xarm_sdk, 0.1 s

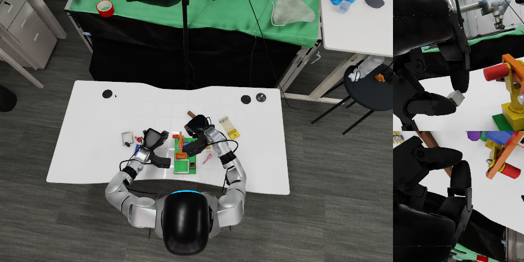R 342 -21 139, 1 11 -99, 60 80 9, 0, tips 6 84 128, 5 91 124, -42 45 65. L 339 129 84, 41 -9 -91, -68 63 -37, 15, tips 15 -74 125, 14 -94 129, -36 -43 61. Camera -3 -33 1091, 36 0 -93, -2 -100 0
right.set_servo_cartesian([342.1, -21.0, 138.7, 174.6, -3.2, 143.5])
right.set_gripper_position(0)
right.move_thumb(6.0, 83.9, 128.1)
right.move_index(5.0, 90.8, 124.0)
right.move_middle(-42.4, 45.3, 64.6)
left.set_servo_cartesian([339.0, 128.9, 83.9, -157.6, 11.6, -128.4])
left.set_gripper_position(130)
left.move_thumb(15.5, -73.5, 124.5)
left.move_index(14.0, -94.4, 129.2)
left.move_middle(-36.3, -42.7, 60.5)

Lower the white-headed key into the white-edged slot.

right.set_servo_cartesian([310.5, -57.9, 145.7, 174.6, -1.4, 145.5])
right.move_thumb(6.0, 84.2, 128.0)
right.move_index(5.0, 90.9, 124.1)
left.set_servo_cartesian([325.7, 108.2, 125.2, -150.3, -3.0, -123.2])
left.set_gripper_position(0)
left.move_index(14.0, -94.5, 129.3)
